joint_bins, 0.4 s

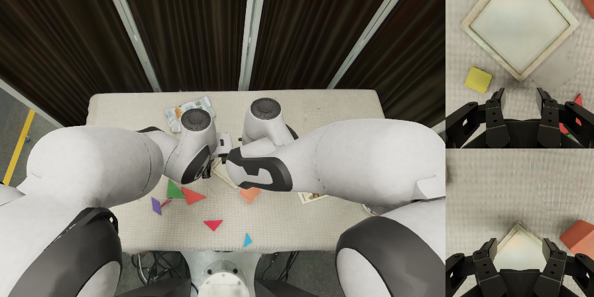R joints 1 20 14 -134 -11 153 67, 494 -102 58, 0 1 -100, -100 -4 0, 61. L joints -15 22 -6 -134 6 156 12, 475 55 43, 0 0 -100, -99 -11 0, 42. Camera 183 -17 866, 40 2 -92, 1 -100 -1

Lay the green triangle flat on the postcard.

149 117 130 128 134 118 175 184 145 103 128 103 122 128 150 126
